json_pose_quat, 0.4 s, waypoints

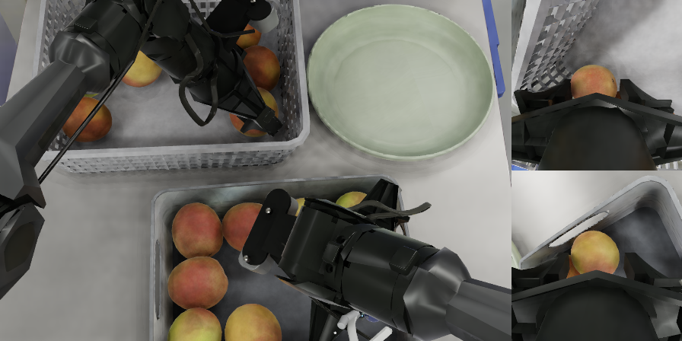R 252 -92 49, 28 -24 -93, -83 42 -36, 61. L 451 25 36, 9 -45 -89, 74 62 -24, 61. Camera 3 1 726, 47 2 -88, 1 -100 -2
{"right": {"position": [0.252, -0.092, 0.049], "rotation": [0.060, -0.508, 0.840, -0.181], "gripper": 0.061}, "left": {"position": [0.451, 0.025, 0.036], "rotation": [0.132, 0.388, 0.892, -0.193], "gripper": 0.061}}

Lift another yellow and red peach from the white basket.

{"right": {"position": [0.251, -0.095, 0.044], "rotation": [0.052, -0.508, 0.840, -0.183]}, "left": {"position": [0.448, 0.021, 0.033], "rotation": [0.127, 0.395, 0.888, -0.199], "gripper": 0.046}}
